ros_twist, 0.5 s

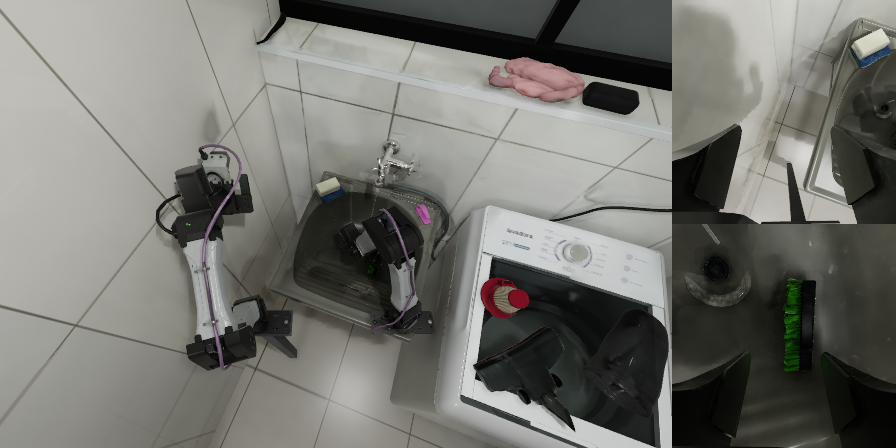R 269 -157 -84, 43 -39 -81, -46 -87 18, 68. L 278 270 318, 85 -2 -53, -1 -100 1, 87. Camera -192 -15 985, 50 0 -87, 0 -100 0

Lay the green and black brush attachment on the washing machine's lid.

right_twist: {linear: {x: -0.013, y: 0.001, z: -0.002}, angular: {x: 0.00, y: 0.06, z: -0.02}}
right_gripper: {position: 0.068}
left_twist: {linear: {x: 0.000, y: 0.000, z: 0.000}, angular: {x: 0.00, y: 0.00, z: 0.00}}
left_gripper: {position: 0.087}
